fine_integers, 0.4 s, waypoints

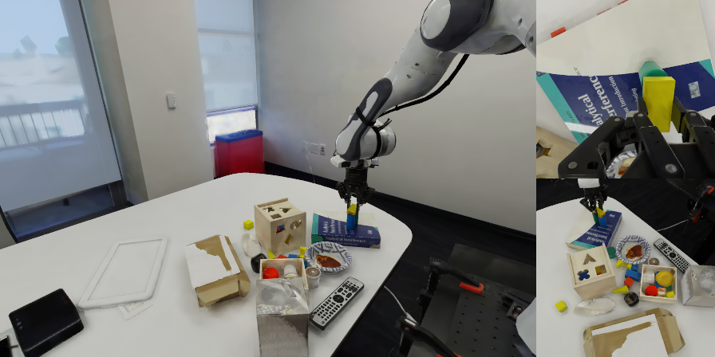R 519 -390 119, 0 0 -100, -100 -9 0, 29. Camera 155 518 612, 60 -71 -37, -77 -63 -4
51865,-39045,11903,-23171,21140,11,2895

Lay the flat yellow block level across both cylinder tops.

51859,-39116,11484,-23169,21190,1,659
